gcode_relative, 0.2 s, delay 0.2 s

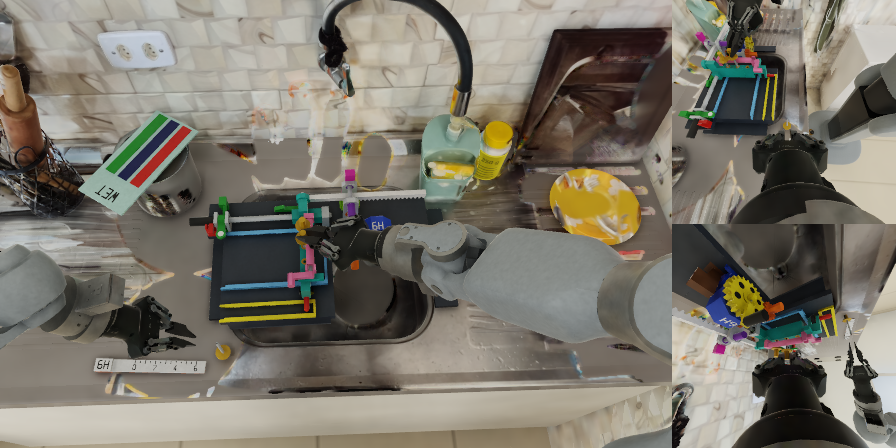R 541 -21 159, 42 75 -51, -87 49 0, 11. L 382 169 102, 3 -51 -86, -100 -5 0, 13. Camera 126 -62 952, 48 -2 -88, -4 -100 0

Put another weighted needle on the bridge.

T1 G91 G1 X0.0 Y0.1 Z0.0 A0.0 B0.0 C0.0 S0.0
T2 G91 G1 X0.0 Y0.0 Z0.0 A0.0 B0.0 C0.0 S13.2
